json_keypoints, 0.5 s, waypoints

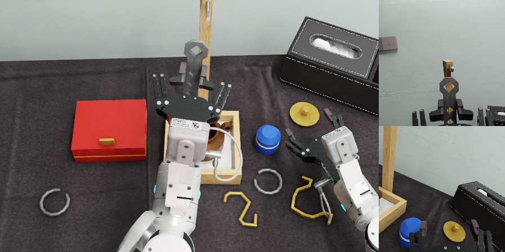R 592 -210 96, 94 32 -13, 35 -88 31, 72. L 526 10 325, 96 -12 24, -10 -99 -8, 22. Camera 89 13 838, 56 0 -83, 1 -100 0
{"right": {"points": [479.1, -248.5, 112.5, 575.3, -168.8, 82.2, 607.7, -250.5, 110.8]}, "left": {"points": [410.2, 24.0, 295.7, 523.7, -10.8, 322.9, 527.9, 30.8, 326.3]}}

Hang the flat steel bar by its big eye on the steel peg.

{"left": {"points": [426.7, -8.8, 313.6, 537.8, -19.5, 359.0, 538.0, 0.5, 358.8]}}
